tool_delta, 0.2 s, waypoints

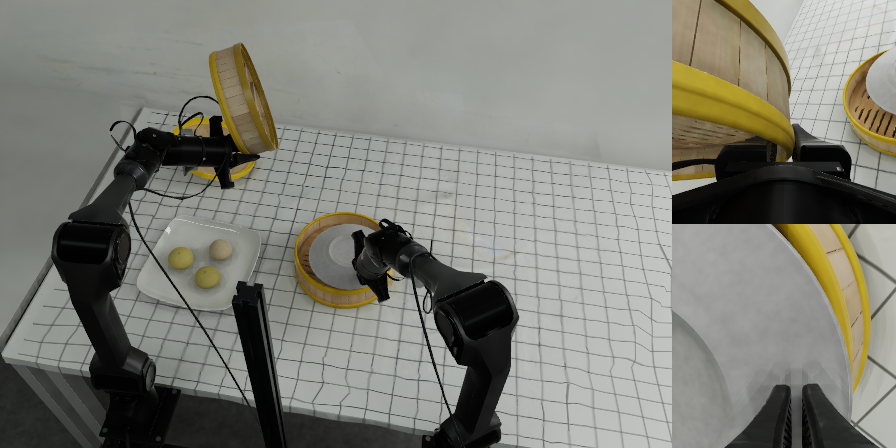R 60 1036 723, -14 92 36, 36 38 -85, 4. L -169 875 908, 75 48 46, 20 50 -84, 12. Camera 1137, 0 77 64, 100 0 0

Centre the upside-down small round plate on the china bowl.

R496499506500499501499 L500500500500500500488
